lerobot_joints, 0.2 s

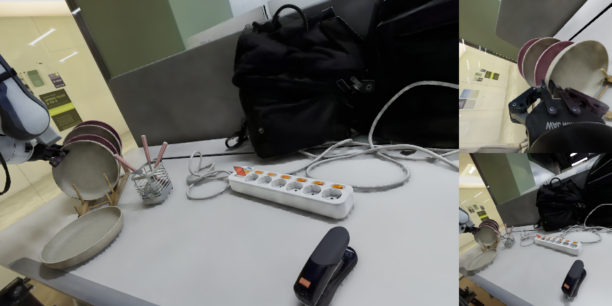R joints 29 38 23 -109 -146 142 30, 515 561 219, 78 47 -42, -9 -58 -81, 17. Camera 104 -325 356, 78 49 -38, 41 -87 -29
{"j1.pos": 28.8, "j2.pos": 37.8, "j3.pos": 23.3, "j4.pos": -108.8, "j5.pos": -146.0, "j6.pos": 142.0, "j7.pos": 29.9, "grip.pos": 19}

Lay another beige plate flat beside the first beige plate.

{"j1.pos": 29.1, "j2.pos": 37.8, "j3.pos": 23.2, "j4.pos": -108.8, "j5.pos": -145.7, "j6.pos": 141.8, "j7.pos": 29.4, "grip.pos": 0}
